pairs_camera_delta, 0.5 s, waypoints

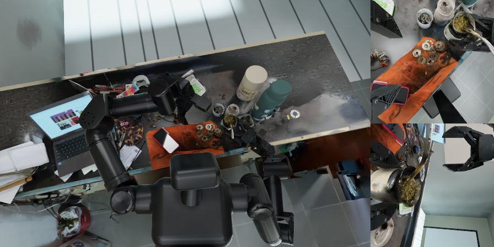R 210 -6 1105, -74 -57 36, 67 -68 29, 62. L 32 -35 1027, 22 46 86, -58 77 -26, 90. Camera 1186, -1 -32 -95

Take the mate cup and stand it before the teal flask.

R: position x=+145 y=+74 z=+6 rotation rx=-2.4 ry=+10.7 rz=+10.3 grip=-41 | L: position x=+0 y=+0 z=+0 rotation rx=-0.1 ry=+0.0 rz=+0.0 grip=+1
